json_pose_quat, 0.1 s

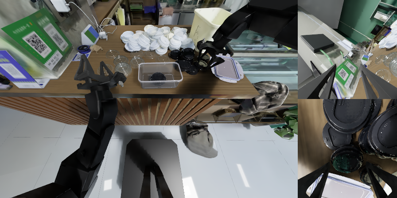R 635 -285 27, -4 17 -99, 99 13 -1, 92. L 471 214 157, 85 23 46, 52 -38 -77, 60. Base. Camera 219 27 338, 50 1 -87, 0 -100 -1
{"right": {"position": [0.635, -0.285, 0.027], "rotation": [0.069, -0.658, -0.748, -0.051], "gripper": 0.092}, "left": {"position": [0.471, 0.214, 0.157], "rotation": [0.521, -0.479, 0.197, -0.679], "gripper": 0.060}, "base": [0.000, 0.000, 0.000]}

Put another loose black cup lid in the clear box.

{"right": {"position": [0.633, -0.283, 0.018], "rotation": [0.075, -0.659, -0.747, -0.052], "gripper": 0.094}, "left": {"position": [0.472, 0.214, 0.157], "rotation": [0.520, -0.479, 0.197, -0.679]}}
